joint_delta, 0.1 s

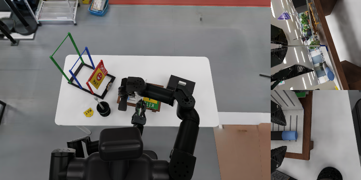R joints -82 -22 96 -88 24 -12 75, 463 -4 136, 15 -1 -99, 13 99 0, 48. L joints -19 14 -75 -106 -166 -24 -66, 419 -104 176, 98 -15 -10, 17 93 31, 3. Camera 35 -48 1315, 37 -1 -93, 2 -100 2

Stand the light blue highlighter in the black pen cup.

R516515513532515494478499 L500500500500500500500497
